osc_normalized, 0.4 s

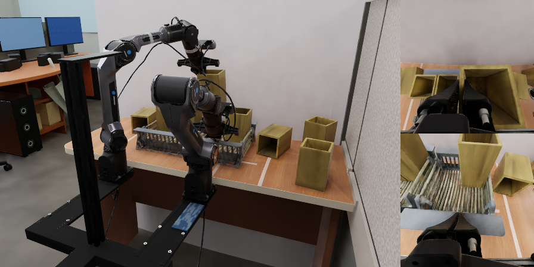R 201 -141 99, 63 5 -77, 7 -100 0, 0. L 382 -11 285, 59 -3 -81, 2 -100 6, 7. Camera -770 -462 515, 87 35 -36, 37 -93 0

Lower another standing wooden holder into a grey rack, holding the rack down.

[0.000, 0.000, 0.000, 0.000, 0.000, 0.000, 1.00, -0.009, -0.045, -0.131, 0.026, 0.046, 0.002, 1.00]
